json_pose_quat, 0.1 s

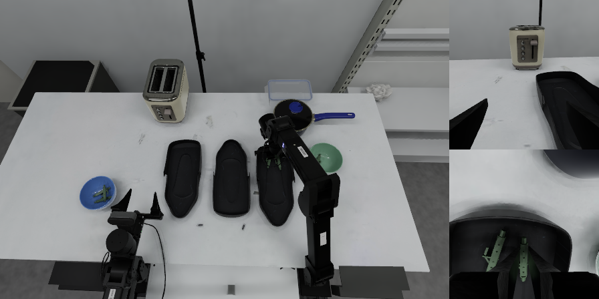R 427 -206 30, 5 -21 -98, 9 -97 21, 11. L 244 290 115, 99 -5 -11, -5 -100 1, 88. Camera 22 -22 914, 44 3 -90, 1 -100 -3
{"right": {"position": [0.427, -0.206, 0.030], "rotation": [0.105, 0.993, 0.049, 0.018], "gripper": 0.011}, "left": {"position": [0.244, 0.290, 0.115], "rotation": [0.020, 0.745, -0.017, 0.667], "gripper": 0.088}}

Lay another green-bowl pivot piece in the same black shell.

{"right": {"rotation": [0.104, 0.993, 0.049, 0.018], "gripper": 0.023}}
